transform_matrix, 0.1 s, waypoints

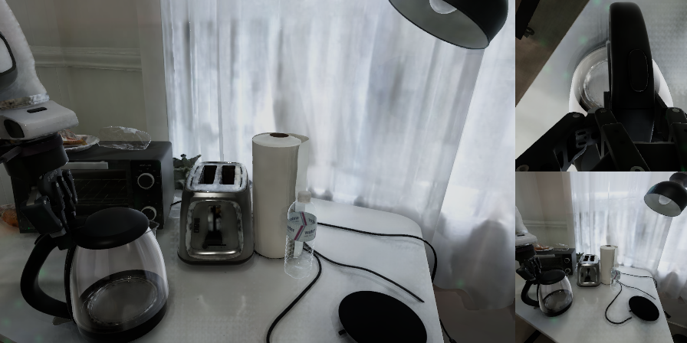R 364 106 173, 10 -14 -99, 82 58 0, 38. Camera 56 -310 440, 90 29 -33, 32 -95 4
matrix: -0.567 0.818 0.097 0.364 0.806 0.575 -0.138 0.106 -0.169 0.000 -0.986 0.173; gripper: 0.038

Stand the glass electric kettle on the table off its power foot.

matrix: -0.564 0.821 0.091 0.366 0.810 0.572 -0.129 0.107 -0.158 0.001 -0.987 0.173; gripper: 0.057
